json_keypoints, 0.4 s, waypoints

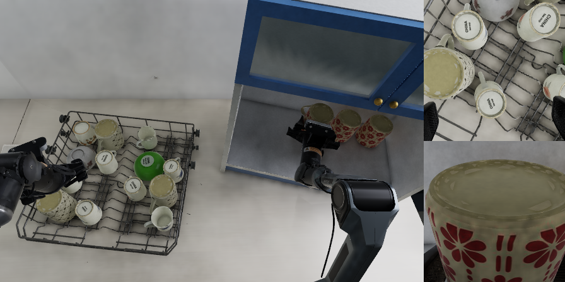R 506 -407 148, 91 -37 -16, -38 -93 -1, 81. L 298 334 208, 27 6 -96, 40 -91 5, 99. Camera 11 -2 871, 52 -7 -85, -6 -100 4
{"right": {"points": [396.3, -362.2, 166.6, 525.2, -359.9, 148.1, 486.8, -453.8, 147.0]}, "left": {"points": [266.1, 326.3, 323.4, 322.6, 279.4, 211.3, 274.3, 388.2, 204.9]}}

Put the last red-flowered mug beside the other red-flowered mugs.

{"right": {"points": [440.2, -383.3, 163.8, 566.1, -390.9, 148.2, 533.3, -468.2, 146.9]}, "left": {"points": [246.8, 364.6, 298.6, 311.2, 340.7, 183.5, 231.8, 430.4, 182.7]}}
